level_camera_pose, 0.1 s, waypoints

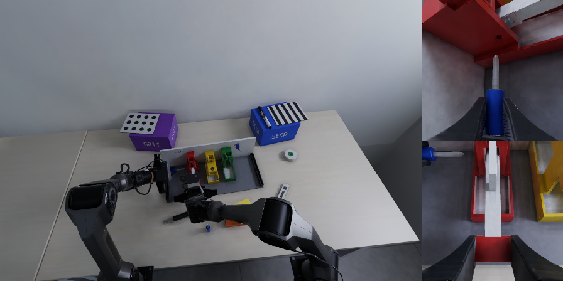R -91 816 382, -11 75 65, 99 2 16, 31. L -200 821 477, 56 62 55, 12 60 -79, 16. Camera 874, -2 79 62, 100 3 0
R477704345489575565599502516031 L450705369556562555512560421016

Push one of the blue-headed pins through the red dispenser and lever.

R477705345489576564599501515005 L450705369556562555512559420000
